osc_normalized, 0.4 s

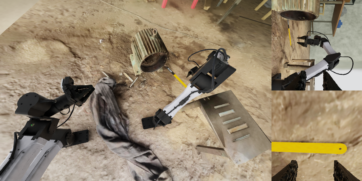R 255 -613 72, 9 3 -100, -93 -35 -10, 46. L 185 80 246, 41 -91 -1, 1 0 100, 23. Camera -43 -46 651, 41 -18 -90, -20 -97 10

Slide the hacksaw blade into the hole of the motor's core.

[-0.057, -0.016, 0.002, -0.066, -0.080, 0.530, 0.01, 0.000, 0.000, 0.000, 0.000, 0.000, 0.000, 0.52]
